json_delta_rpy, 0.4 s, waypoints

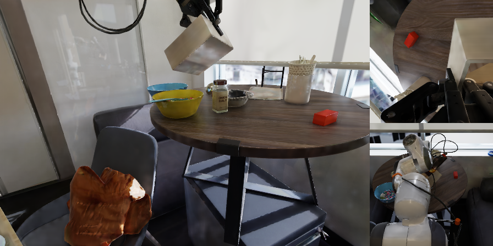R 556 -369 243, 29 -50 -81, -12 82 -55, 6. Camera 80 -604 206, 74 56 -36, 58 -81 -6

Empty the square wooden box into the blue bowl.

{"arm": {"position": {"x": 31.0, "y": 74.9, "z": 18.5}, "rotation": {"roll": -12.2, "pitch": 7.9, "yaw": 8.4}, "grip": 0.00}}
